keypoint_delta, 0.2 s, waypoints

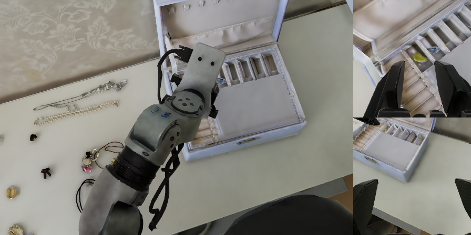R 313 566 173, -57 57 59, 74 5 67, 82. L 48 674 286, 26 72 64, 92 2 -39, 32. Camera 769, 0 95 31, 100 0 0

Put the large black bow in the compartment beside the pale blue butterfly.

L400496428540490473545493499
